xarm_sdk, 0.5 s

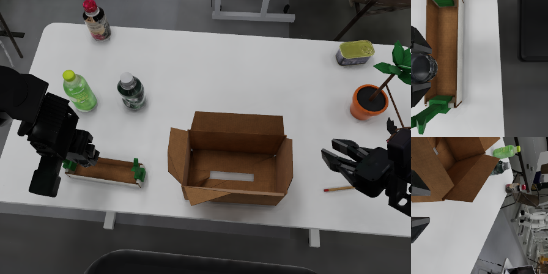R 437 -228 210, 55 68 -49, 77 -64 -1, 28. L 377 339 101, 1 0 -100, 0 100 0, 36. Camera 140 4 896, 39 6 -92, 15 -99 0
right.set_servo_cartesian([437.0, -227.7, 210.4, -178.3, -60.6, 48.9])
right.set_gripper_position(220)
left.set_servo_cartesian([376.6, 338.5, 100.9, 179.8, 0.7, 179.7])
left.set_gripper_position(290)

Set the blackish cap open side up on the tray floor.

right.set_servo_cartesian([437.8, -232.9, 210.4, -179.4, -60.1, 49.7])
right.set_gripper_position(209)
left.set_servo_cartesian([372.9, 337.9, 90.9, 179.8, 0.2, 179.8])
left.set_gripper_position(203)
